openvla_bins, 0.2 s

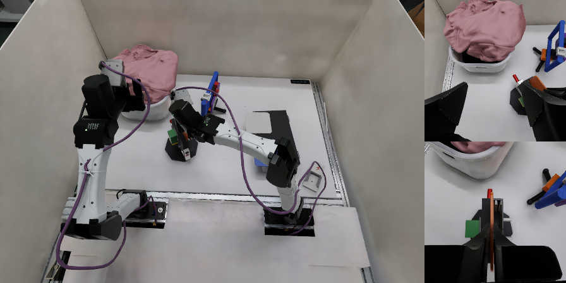R -127 -91 916, -41 -43 81, 89 -36 26, 4. L -281 -158 764, 1 -65 76, 100 3 1, 85. Camera 988, 2 -48 -87

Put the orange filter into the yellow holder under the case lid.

129 117 109 128 127 127 0 128 128 128 128 128 128 252
